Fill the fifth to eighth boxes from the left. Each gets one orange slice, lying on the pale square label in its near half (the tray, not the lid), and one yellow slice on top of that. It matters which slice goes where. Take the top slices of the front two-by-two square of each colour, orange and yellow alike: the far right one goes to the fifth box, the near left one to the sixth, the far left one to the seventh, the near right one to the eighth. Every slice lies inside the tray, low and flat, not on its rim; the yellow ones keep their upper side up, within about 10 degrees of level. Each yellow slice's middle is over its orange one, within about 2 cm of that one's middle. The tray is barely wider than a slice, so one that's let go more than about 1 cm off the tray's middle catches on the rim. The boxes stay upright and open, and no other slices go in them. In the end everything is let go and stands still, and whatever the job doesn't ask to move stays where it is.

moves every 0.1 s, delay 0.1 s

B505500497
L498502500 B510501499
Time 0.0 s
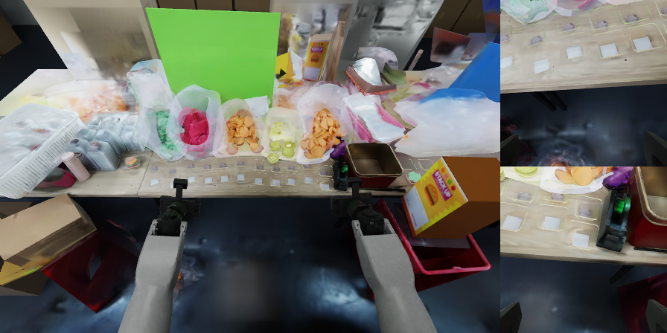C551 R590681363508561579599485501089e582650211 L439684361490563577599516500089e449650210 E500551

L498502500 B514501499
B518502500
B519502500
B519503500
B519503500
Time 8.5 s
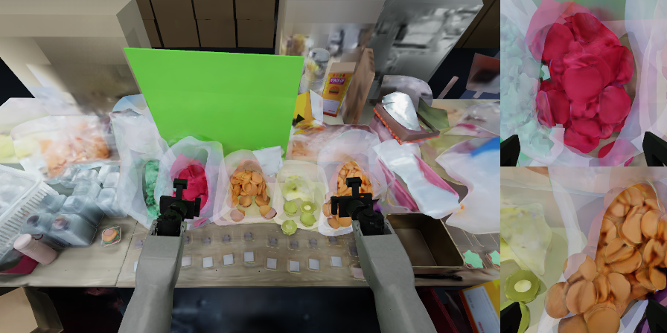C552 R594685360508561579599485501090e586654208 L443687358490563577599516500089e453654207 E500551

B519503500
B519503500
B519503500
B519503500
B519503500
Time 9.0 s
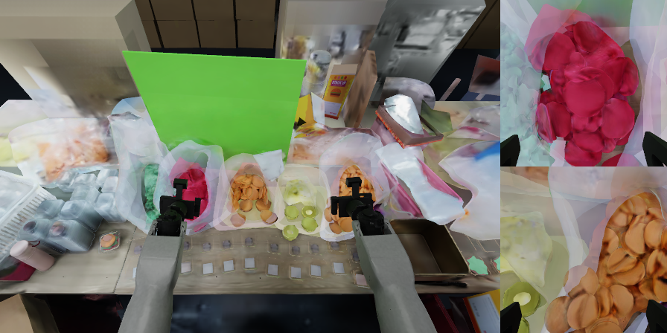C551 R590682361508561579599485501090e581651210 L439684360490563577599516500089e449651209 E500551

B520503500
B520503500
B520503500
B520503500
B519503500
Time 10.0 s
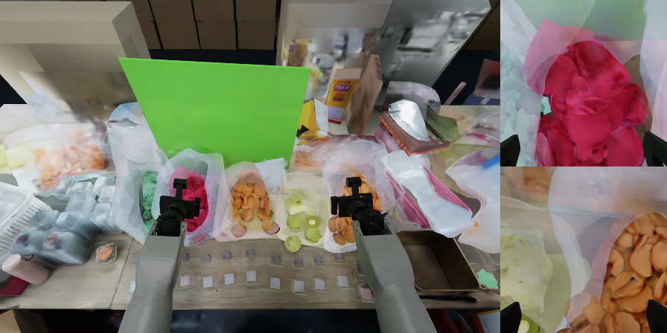C551 R589681364508561579599485501090e581649212 L438683362490563577599516500089e448649211 E500551

B510502500
B505502500
hold
hold
hold
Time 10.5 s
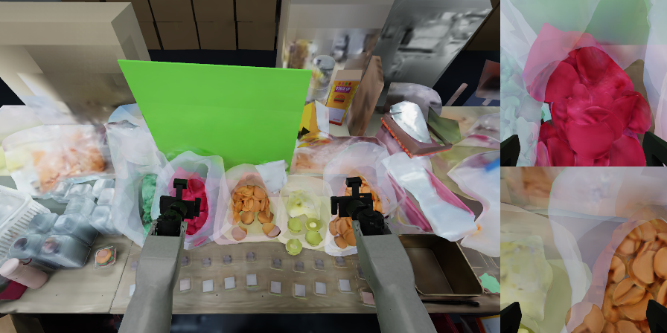C551 R591682362508561579599485501090e582651210 L440684360490563577599516500089e450651210 E500551

hold
R491499491493499502460 L516497492493503498460
R482498482485497505460 L531494483486505496460
R476494480483496506460 L541490481483507494460
R481499475483496505466 L535494476483506495465
R488494490490498503482 L518491491490504498481
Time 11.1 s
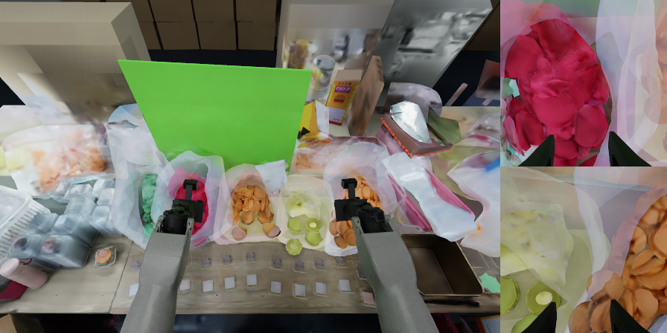C551 R584683355501575566599492506032e585650211 L453684354500576565599508491032e447650210 E500551

R490496483485497503495e640454530 L517491485486505498494e367454541
R489497473478496504500e647441543 L527491475479507497500e364442555
R492500473479497503500e626445539 L526494474480507497500e386447550
R493502472480497502500e605451534 L518498474481505499500e406453542
R500506472482498500500e585457527 L505502475484503501500e424460533
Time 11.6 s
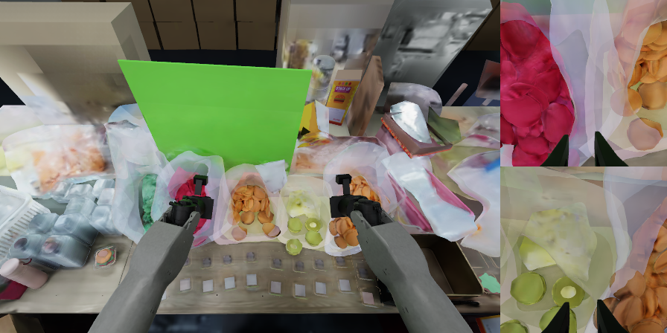C551 R577680354495579561599499510019e607645216 L462680353508580559599501485019e425644217 E500551

R507507475485499499500e567464520 L496503479487502503500e442468524
R511505481489499498500e548473514 L492502486491501503500e461477516
R511502489494500498500e530482509 L491498496497501502500e480487509
R509498499 L492496503
R501497503 L501497501
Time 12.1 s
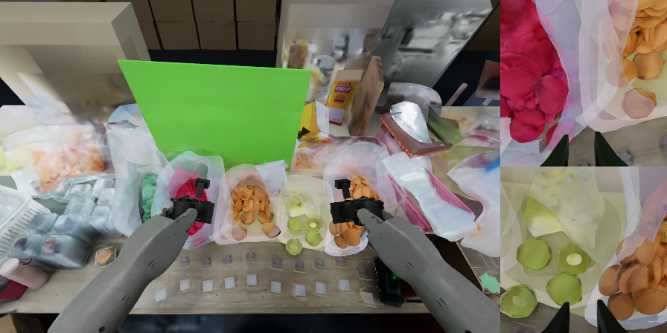C551 R578682347494587549599500512019e626635222 L462681347508587549599501483019e407635224 E500551

R497499500 L502499500
R498500500
hold
hold
hold
R496508498500500500540 L509503500500500500540
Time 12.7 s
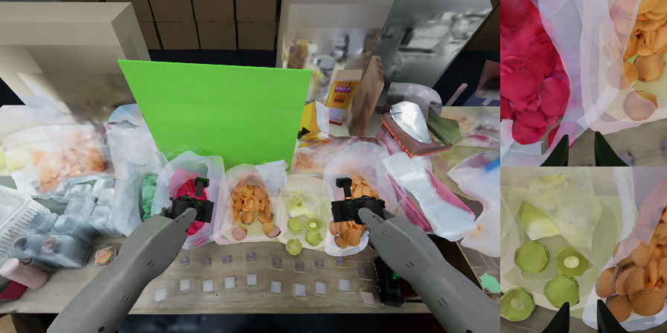C551 R578681348494587550599500511019e627635222 L462681347508587549598501483019e407635225 E500551

R493517496500500500540 L517507500500500500540
R489530491499501500540e506496502 L531513501500501500540e506501515
R487539488499502501528e506496502 L539516502500502500527e506500521
R487550486499504500516 L546518505500504500516
R490554490501506500505 L545518511502504502505
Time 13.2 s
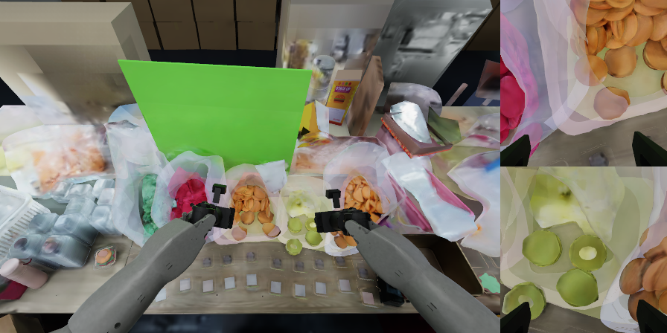C551 R572694343494587549599501510078e626635222 L477687345511587547598500479076e411636229 E500551

R485559487499505501500e481512497 L556522508501506501500e526506528
R482560484498504502500e481511498 L565524502500507499500e526505529
R493548493499503501500 L558522507501507500500
R501538500500503500500 L552519513502505501500
R502525504 L557522509501506500500
